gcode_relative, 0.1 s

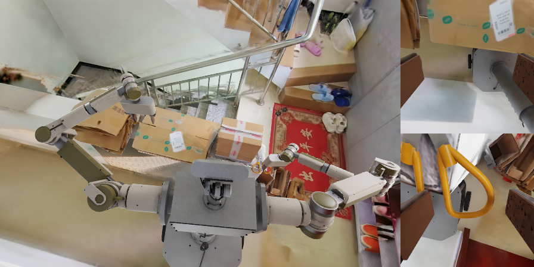R 358 -375 26, -3 13 -99, 15 -98 -14, 70. L 416 366 393, 0 -3 -100, -1 -100 3, 84. Camera -161 49 1360, 48 2 -88, 9 -100 2

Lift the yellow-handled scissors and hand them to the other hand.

T1 G91 G1 X0.1 Y0.4 Z-1.6 A0.0 B0.0 C0.0 S68.5
